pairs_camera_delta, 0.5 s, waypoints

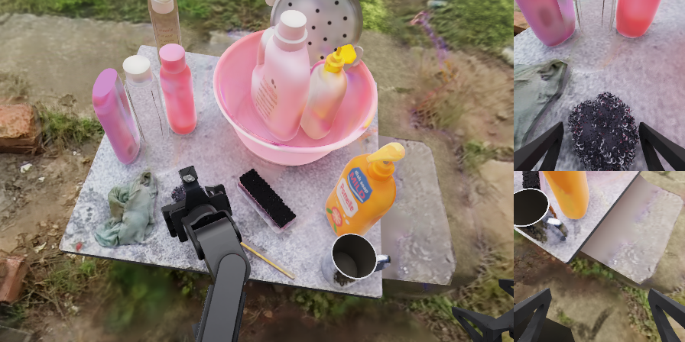R 352 200 557, -36 -16 92, 90 -33 29, 99. L -137 55 728, -42 -34 84, 89 -35 30, 76. Camera 690, 8 -50 -86

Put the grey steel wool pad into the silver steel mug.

R: position x=+0 y=+0 z=+0 | L: position x=+0 y=+0 z=+0 rotation rx=+0.0 ry=+0.0 rz=-0.1 grip=-52
